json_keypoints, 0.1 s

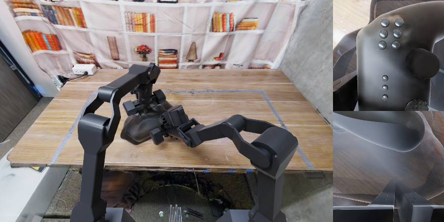R 401 52 27, 64 49 -59, 60 -80 -1, 0. L 459 141 74, 21 14 -97, 53 -85 -1, 76. Camera -60 20 612, 69 3 -72, 2 -100 -2
{"right": {"points": [323.8, -6.3, 98.0, 394.8, 60.0, 26.8, 406.8, 44.0, 26.7]}, "left": {"points": [434.2, 124.7, 190.2, 484.9, 100.6, 73.8, 433.9, 182.2, 74.5]}}

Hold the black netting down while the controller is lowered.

{"right": {"points": [323.1, -6.9, 92.9, 392.2, 58.2, 18.8, 404.2, 42.2, 18.7]}, "left": {"points": [434.1, 124.5, 163.6, 473.9, 117.6, 47.3, 444.8, 164.3, 47.5]}}
